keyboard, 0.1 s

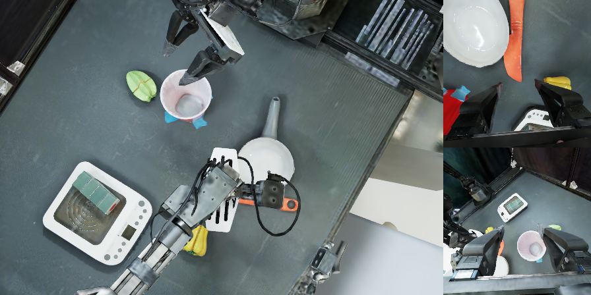R -75 903 288, -69 45 -56, -44 35 82, 63. L -8 1098 87, 0 100 0, -9 0 -100, 62. Camera 1156, 0 99 16, 100 0 0

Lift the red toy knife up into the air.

L> d1 f3
